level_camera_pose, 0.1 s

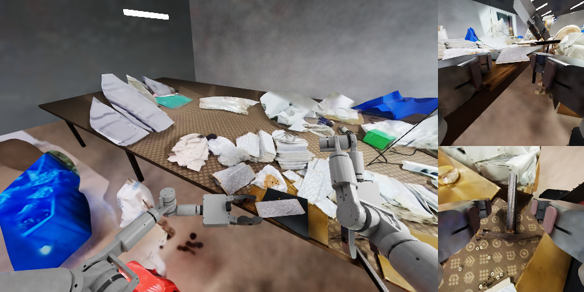R 585 694 245, 3 77 -63, -100 0 -6, 101. L 199 717 447, 99 9 9, 7 12 -99, 102. Base. Camera 739, 0 58 82, 100 0 0
R646674311503577437400500494101 L550679362599509509507512401102 B500500500

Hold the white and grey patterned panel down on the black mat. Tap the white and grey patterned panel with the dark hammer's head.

R646674311503577436400499494100
